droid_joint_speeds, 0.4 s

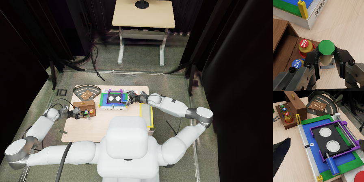R joints 14 41 -67 106 70 -14 -10, 487 77 240, 31 80 -51, 94 -35 2, 99. L joints -25 4 89 -90 -50 -6 51, 369 404 129, 33 -58 -74, -86 -51 1, 20. Camera -104 -27 1366, 51 0 -86, 3 -100 2

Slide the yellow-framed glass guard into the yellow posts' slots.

[-0.03, -0.04, 0.03, 0.06, 0.04, 0.04, 0.06, 0.00, -0.02, -0.02, -0.02, 0.06, -0.03, 0.02, 0.04, 0.93]
